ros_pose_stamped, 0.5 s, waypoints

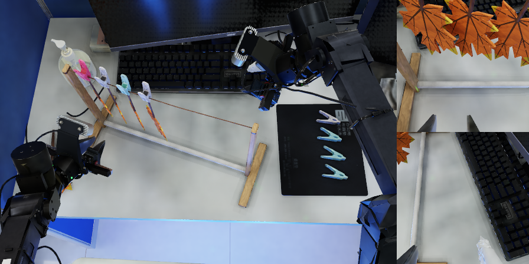R 423 -61 257, 19 63 -76, 95 -31 -2, 49. L 315 277 156, 77 -31 -56, -33 -94 7, 24. Camera 7 -19 987, 38 8 -92, 5 -100 -6
right_pose: {position: {x: 0.4225, y: -0.0608, z: 0.2570}, orientation: {x: -0.761, y: -0.547, z: -0.276, w: 0.213}}
right_gripper: {position: 0.0492}
left_pose: {position: {x: 0.3155, y: 0.2771, z: 0.1561}, orientation: {x: 0.874, y: -0.135, z: 0.455, w: 0.108}}
left_gripper: {position: 0.0238}

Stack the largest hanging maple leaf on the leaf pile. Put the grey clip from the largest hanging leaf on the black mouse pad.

right_pose: {position: {x: 0.3555, y: 0.0983, z: 0.3281}, orientation: {x: -0.673, y: -0.486, z: -0.449, w: 0.331}}
right_gripper: {position: 0.0503}
left_pose: {position: {x: 0.3255, y: 0.1842, z: 0.2350}, orientation: {x: 0.679, y: -0.235, z: 0.653, w: 0.238}}
left_gripper: {position: 0.0244}
